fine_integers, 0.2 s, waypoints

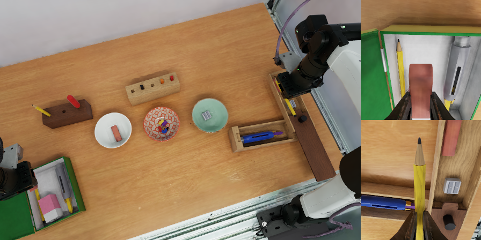R 330 -383 138, -3 0 -100, 3 -100 0, 8. L 304 387 90, -2 1 -100, 15 -99 -1, 18. Camera 153 -3 759, 29 -9 -95, -29 -96 0
33040,-38282,13832,-31403,-413,447,757,30366,38705,8992,-31229,-2373,271,1813

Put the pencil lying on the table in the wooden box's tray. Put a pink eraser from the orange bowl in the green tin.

35330,-44497,13262,-31332,-1309,316,0,30697,38902,9403,-31367,-2156,-196,1112
